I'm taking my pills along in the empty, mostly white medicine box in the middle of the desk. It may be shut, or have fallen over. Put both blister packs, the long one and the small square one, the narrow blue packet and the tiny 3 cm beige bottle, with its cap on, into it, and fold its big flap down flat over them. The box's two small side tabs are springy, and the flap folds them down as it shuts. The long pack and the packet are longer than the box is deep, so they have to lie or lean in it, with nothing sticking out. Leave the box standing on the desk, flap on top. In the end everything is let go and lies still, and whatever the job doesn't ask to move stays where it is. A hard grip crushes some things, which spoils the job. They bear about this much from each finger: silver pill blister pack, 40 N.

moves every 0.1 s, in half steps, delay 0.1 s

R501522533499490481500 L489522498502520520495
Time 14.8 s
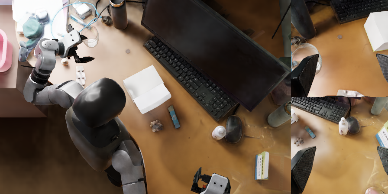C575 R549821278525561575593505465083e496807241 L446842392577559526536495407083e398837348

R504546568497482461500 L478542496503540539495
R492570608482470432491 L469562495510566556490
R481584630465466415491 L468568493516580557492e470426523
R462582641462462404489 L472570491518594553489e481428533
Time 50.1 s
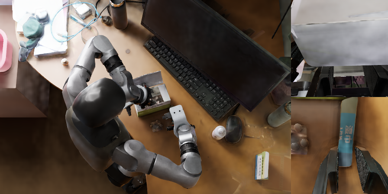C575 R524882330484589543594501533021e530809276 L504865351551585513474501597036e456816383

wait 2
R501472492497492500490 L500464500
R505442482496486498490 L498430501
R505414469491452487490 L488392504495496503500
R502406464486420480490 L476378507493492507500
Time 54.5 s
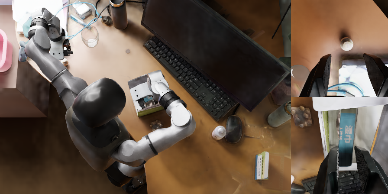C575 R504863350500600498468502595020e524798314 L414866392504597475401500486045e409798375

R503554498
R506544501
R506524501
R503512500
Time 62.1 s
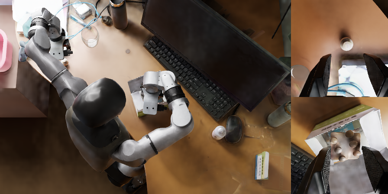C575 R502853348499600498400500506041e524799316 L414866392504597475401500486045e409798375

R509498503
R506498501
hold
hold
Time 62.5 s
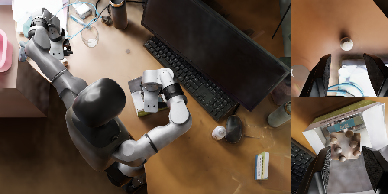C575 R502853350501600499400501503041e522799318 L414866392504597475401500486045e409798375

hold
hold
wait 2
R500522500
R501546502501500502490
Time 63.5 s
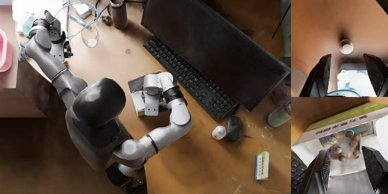C575 R502864349500600498400500503041e523807317 L414871391503597475401500486045e410799376

R501558509 L498546494
R504560502 L498536494
R504554495 L500522497
R501548492495502496490 L500510497
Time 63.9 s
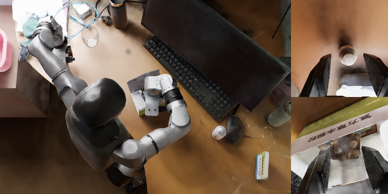C575 R502868351497600503400497502040e522812317 L414879390503597475401499486045e411801378

R503546491494500495514 L499504498498500501492
R504542485493498493508 L499502498498500501492
R498508497 L499502498498500501484
L500502497498500501484
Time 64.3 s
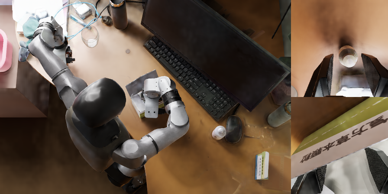C575 R503875350500600500400500503049e522815318 L414879390503597475401499486036e412802378

L500502497500500500484
L502500499500500500484
L502500499500500500484
L502500499500500500492
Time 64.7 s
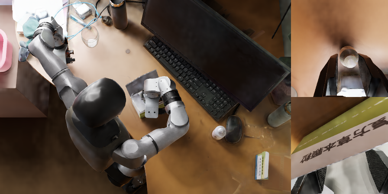C575 R503875350500600500400500503048e522815317 L414879390503597475401499486025e412802378

L502500499499500498492
L502500499499500498492
hold
hold
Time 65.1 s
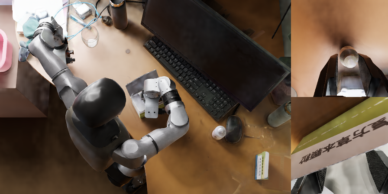C575 R503875350500600500400500503048e522815318 L414879390503597475401499486025e411802378

hold
R498468501 L505484497498502501490
R500436500 L509466491496502501490
R496406498 L546464461483508500490
R495400493e507434495 L577472432470512499490
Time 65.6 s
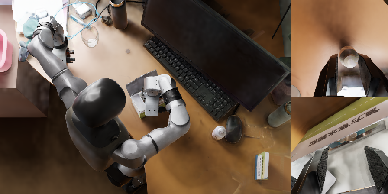C575 R503868351501600502400501503048e522811318 L415876389501596473401497488025e411801377

R499408481490514510500e506434488 L610472406465518495490
R505418472484528516500 L622462398468520496490
R518442453479552529500 L629448395477522494490
R527464437474570540500 L628440396483520497490
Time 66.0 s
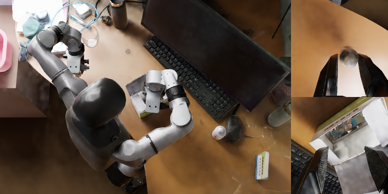C575 R504852348497600497401497512048e524800315 L432871374497590456400497500025e412800377

R532490434474586547495 L628432401491518497490
R526504436475588552495 L626430405495518496490
R518516446477592555488 L627426414501514494490
R515520455479592554490 L625426420508510494490e594534547
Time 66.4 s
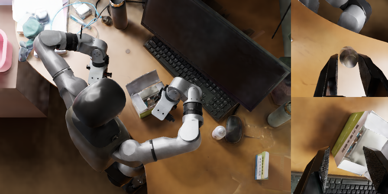C575 R510851337468594492423479560042e530799302 L454861358494588452401500512025e418801381

R509522472481594553485 L632432435517500496490e630530543
R508522480482594551489 L643434447523494491490
R501524494483594553484 L655454477536478492490
R496524501484592555488 L656478496538464498490
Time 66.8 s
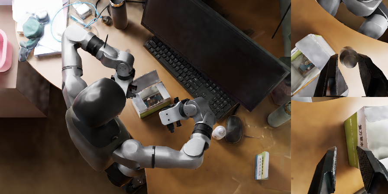C575 R512855330440579508475472593024e532803289 L478850345495592461402502517025e440805386

R489522512485592559487 L639504520537456501490
R487522516486592561489 L621514533534456500490
R483524524492592562492e487540450 L572508530522470500490
R484526526493592561500e485544450 L540496519512486496490
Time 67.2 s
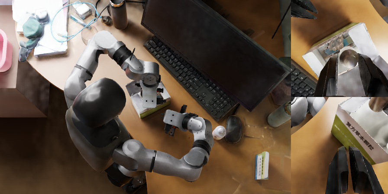C575 R508861332428555543543486589000e530810280 L501853347498598481400497495025e463802380

R493522525499580547500 L517488510504496495490
R502518520502568535500 L512486499503502493490e499478496
R506512508501540519500 L512484496501502492490e499476496
R505502504501518509500 L508486494500502493490
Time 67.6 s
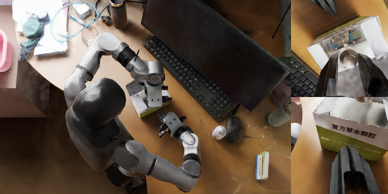C575 R506865335439540568575500566000e528815274 L502853349498598483400497492025e465802379

L505492497
L503492498
R499500496 L504494499
R499500496 L503496500
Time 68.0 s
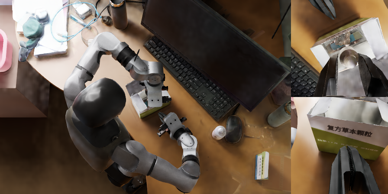C575 R507865336442539571578501563000e528816273 L502852348500598482400499493025e465800379

hold
hold
hold
hold
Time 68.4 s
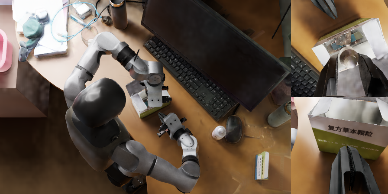C575 R507865335442539571578501563000e528815273 L503851348501598482400500493025e465800379

hold
L500506497501486502490
L501512494500472500490
L500526490500460500490
L498536487500458500490
L498560490501470502490
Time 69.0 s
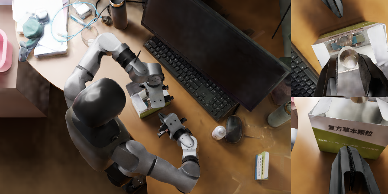C575 R507865335442539571578502563000e528815273 L503854348504598483403500476025e466802378

L497578495500482500490
L499580498500494500490
L501572502
L504552502
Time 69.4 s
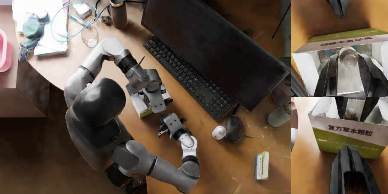C575 R507865335442539571578502563000e528815273 L502866346505598483406499466025e467810378

L502540499
L502524499
L499512496
L498506497500502500514
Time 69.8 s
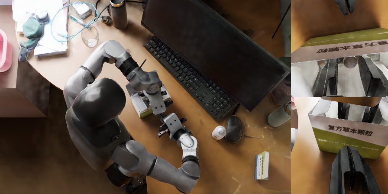C575 R507865335442539571578502563000e528815273 L503872347506599484406500465025e467814377

L497504495500502500507
L497504495
L497504495
L498504497
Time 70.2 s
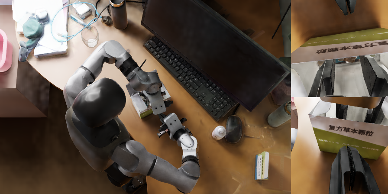C575 R507865335442539571578502563000e528815273 L503872347506599484406500465033e467814377

L498502497
hold
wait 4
L500466500
L500432500
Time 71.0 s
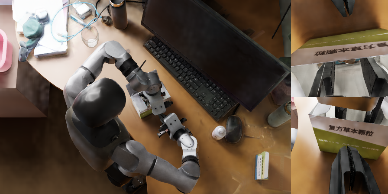C575 R507865335442539571578502563000e528815273 L503872346506599484406500466032e467813377

L500396500496498498500
L497384500492498499500
L487372516464490491500
L477364530437484480500e390488555
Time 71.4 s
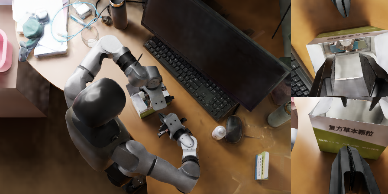C575 R507865335442539571578502563000e528815273 L503856348508598482406501465032e464806379

L465378554425480469492e351518555
L457394561429486464492
L456434570450486467484
L458468569468486471484
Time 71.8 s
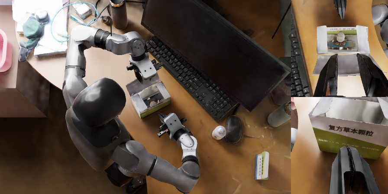C575 R507865335442539571578502563000e528815273 L496839359525582449413496451023e441807387

L463516552480486478487
L470546541483486480490
L483568521481486479493
L492572510478484476500
